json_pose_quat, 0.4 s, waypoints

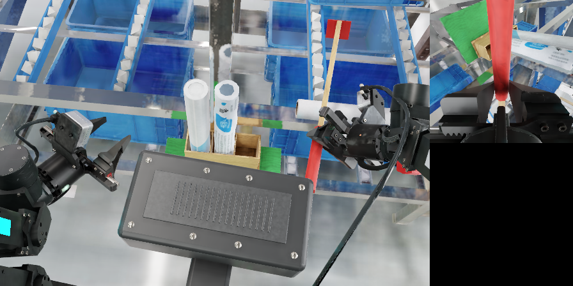R 364 -142 67, 30 61 -73, 18 72 67, 20. L 299 216 89, 86 -44 -25, 46 89 -1, 55. Camera 6 -24 767, 41 8 -91, 19 -98 0
{"right": {"position": [0.364, -0.142, 0.067], "rotation": [0.113, 0.140, 0.920, 0.348], "gripper": 0.020}, "left": {"position": [0.299, 0.216, 0.089], "rotation": [0.596, 0.183, 0.768, -0.147], "gripper": 0.055}}

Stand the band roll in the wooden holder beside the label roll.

{"right": {"position": [0.425, -0.077, -0.004], "rotation": [0.197, 0.167, 0.907, 0.333], "gripper": 0.000}, "left": {"position": [0.299, 0.215, 0.089]}}
